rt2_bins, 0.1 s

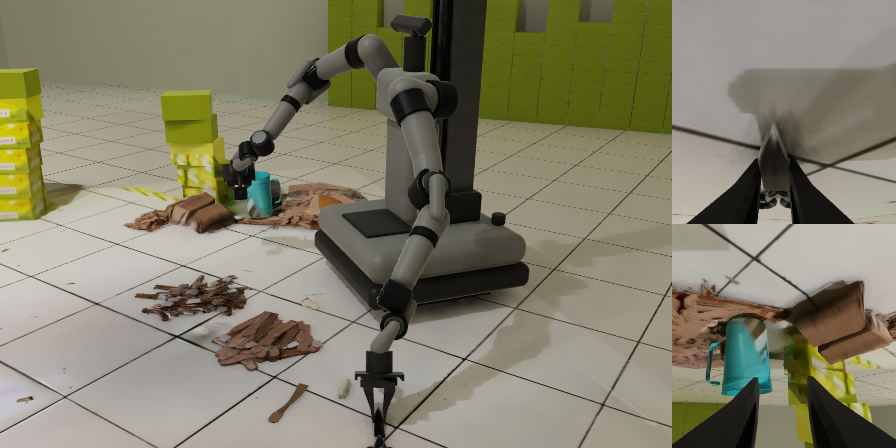R 381 -463 210, -11 -61 -79, 98 -18 0, 30. L 344 603 14, 18 42 -89, -92 38 0, 18. Camera 848 1689 876, -33 -88 -34, -94 35 0

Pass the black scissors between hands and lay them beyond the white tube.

0 128 128 128 128 128 128 171 128 128 128 128 128 128 243
